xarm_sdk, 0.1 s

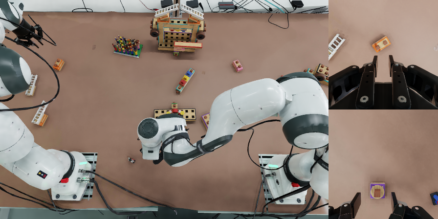R 102 116 55, -1 -1 -100, -68 73 0, 55. L 583 707 210, 8 0 -100, 64 -76 5, 23. Camera -49 58 1044, 33 1 -95, 1 -100 -1
right.set_servo_cartesian([102.1, 115.7, 55.2, -179.9, -1.0, -137.0])
right.set_gripper_position(532)
left.set_servo_cartesian([582.6, 707.3, 210.1, 177.2, -3.3, 40.3])
left.set_gripper_position(217)

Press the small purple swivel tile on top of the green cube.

right.set_servo_cartesian([104.1, 117.7, 26.5, -180.2, -0.7, -137.1])
right.set_gripper_position(530)
left.set_servo_cartesian([583.0, 707.8, 210.2, 177.4, -3.6, 40.1])
left.set_gripper_position(218)
